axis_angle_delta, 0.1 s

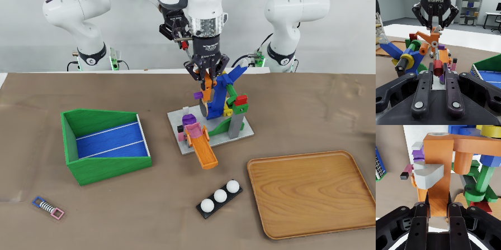R 415 44 237, 25 8 -96, -30 95 0, 23. L 222 -25 233, 94 26 -23, 28 -96 4, 18. Camera 1030 -45 896, -58 3 -82, 2 100 2

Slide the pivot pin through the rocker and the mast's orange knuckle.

right gripper: 0.0
left position: -0.2 0.8 -0.5; rotation: 0.19 0.76 0.62 1.5; gripper: 0.0
